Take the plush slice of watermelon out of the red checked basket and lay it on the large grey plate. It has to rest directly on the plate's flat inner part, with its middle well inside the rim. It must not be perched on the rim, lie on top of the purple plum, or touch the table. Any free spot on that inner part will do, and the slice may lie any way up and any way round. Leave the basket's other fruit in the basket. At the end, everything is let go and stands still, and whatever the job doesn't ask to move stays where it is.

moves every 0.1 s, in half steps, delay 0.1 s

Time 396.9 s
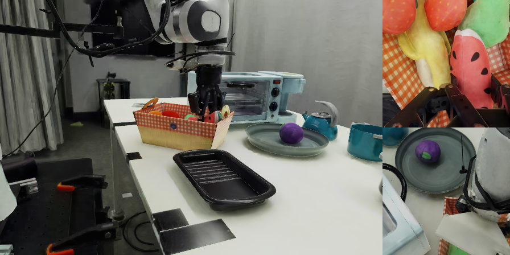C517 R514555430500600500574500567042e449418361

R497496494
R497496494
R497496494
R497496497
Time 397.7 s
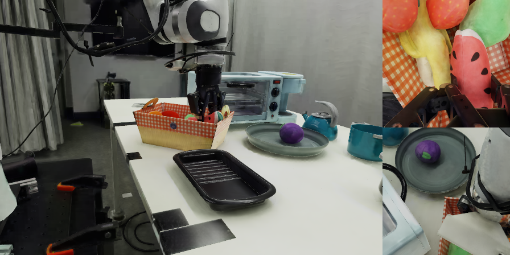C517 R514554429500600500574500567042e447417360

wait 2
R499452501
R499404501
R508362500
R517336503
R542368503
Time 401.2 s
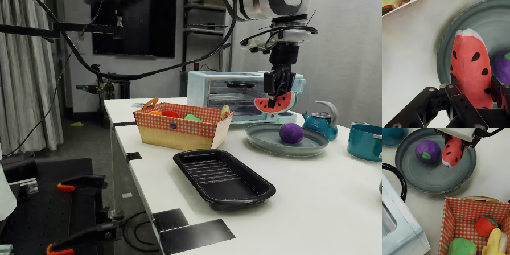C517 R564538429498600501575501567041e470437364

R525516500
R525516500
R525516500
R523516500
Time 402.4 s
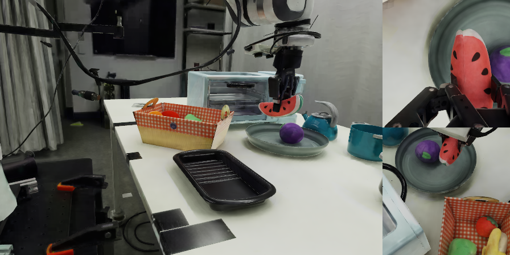C517 R568542429499600500574501567041e473441366

R496498496
R496498496
R494498497
R494498497
R494528497
R497558497
R499582499
R504580504
R509578508
R510568510
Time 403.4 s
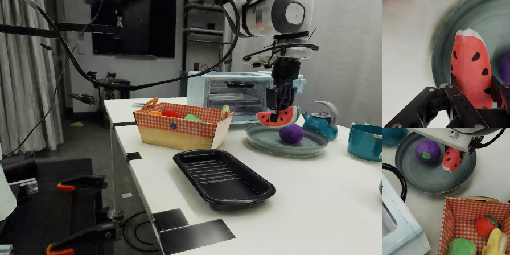C517 R567551428497600499574503568041e474444366

R511558511503502494490
R513550510503502494490
R511542508503502494490
R511536508503502494490
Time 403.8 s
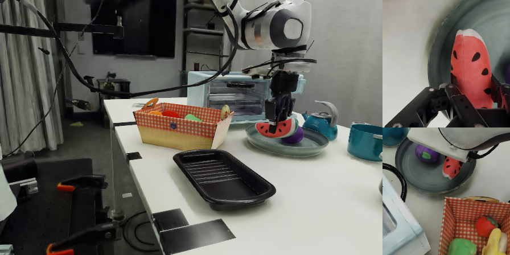C517 R567558428498600499573503568041e476447367

R510532510503502494490
R510530510
R509530508
R509530508
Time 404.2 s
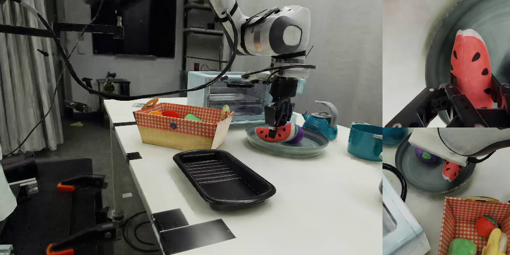C517 R567561428498600499573502568041e477448368

R509526508
R509522508
R509516508
R509512508
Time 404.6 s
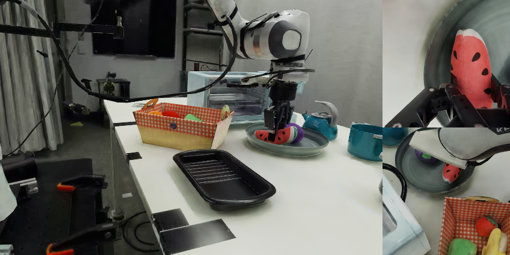C517 R567563428498600499573502568041e477449368

R509510508
R509510508
R507510507
R504508504
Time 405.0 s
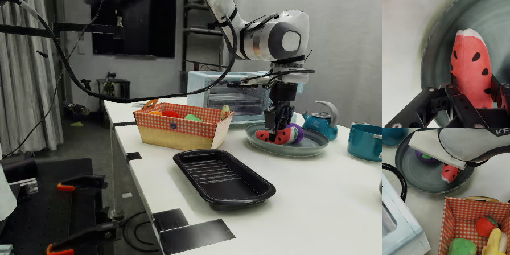C517 R568564429500600500574500567041e477450368

R501506501
hold
hold
hold
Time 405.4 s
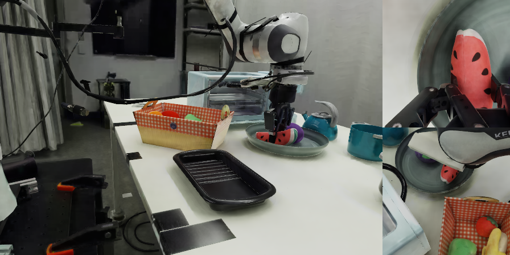C517 R568564430500600500574500567041e477450368

hold
R500498500500500500516
R500498500500500500516
R500496500500500500516
R500494500500500500511
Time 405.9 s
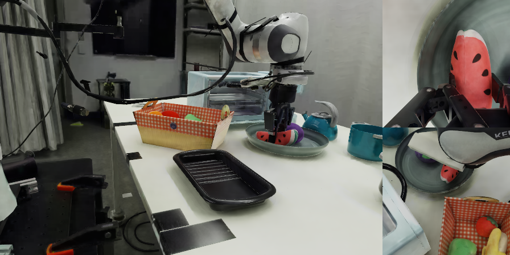C517 R568564430500600500574500567055e477450368

R500458500
R500420500
R499382499
R493356496
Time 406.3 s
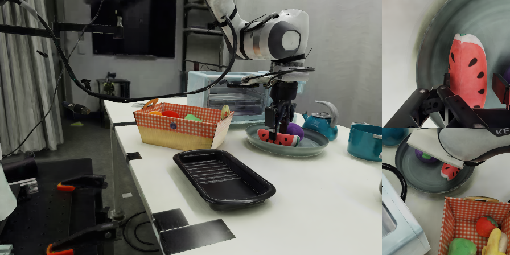C517 R570559430502600500574498567057e476447368

R487346496499500507530
R482346499500500508530
R477392503501500510528
R477438506503498508519
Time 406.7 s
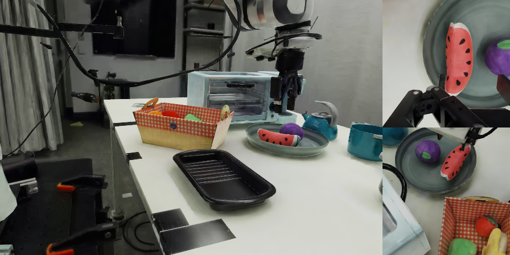C517 R571536429504600499575498566082e472440366

R477476506504498510510
R477496506503498511500
R479498504503498511500
R480498506504498510500
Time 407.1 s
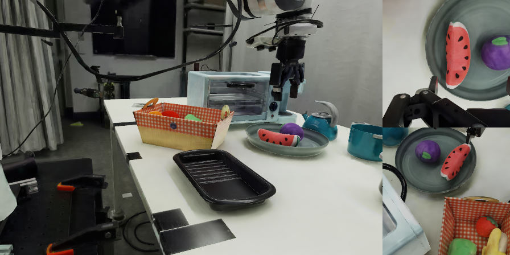C517 R570535429503600498575499566087e471439366

R486496506504496507500
R492494506503496506500
R496494501
R500494500
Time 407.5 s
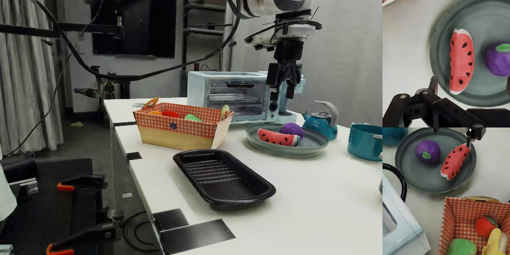C517 R568535430500600499574501567087e471439366

R504494499
R504498499
hold
hold
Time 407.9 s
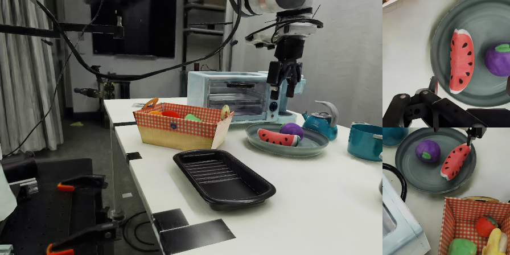C517 R568534429499600500574500567087e471438366

hold
hold
hold
hold
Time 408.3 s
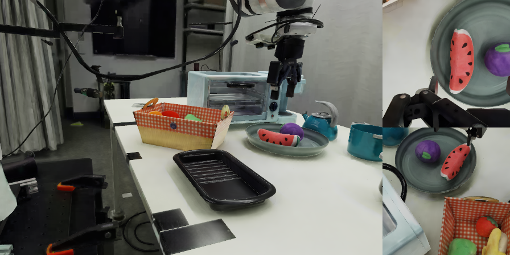C517 R568534430499600500574500567087e471439366

hold
hold
hold
hold
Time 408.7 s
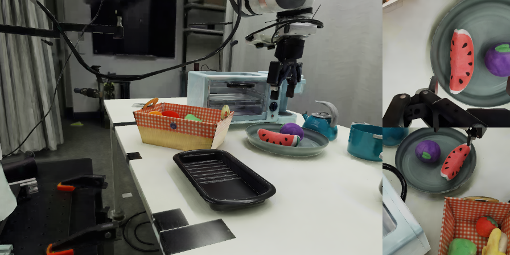C517 R568534430499600500574501567087e471439366

hold
hold
hold
hold
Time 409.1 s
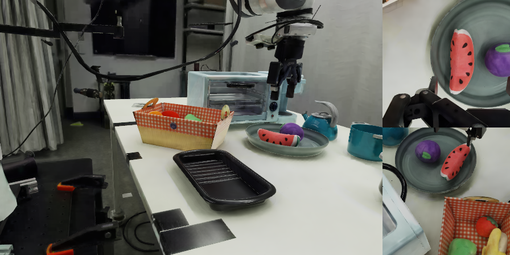C517 R568534430499600500574501567087e471439366

done
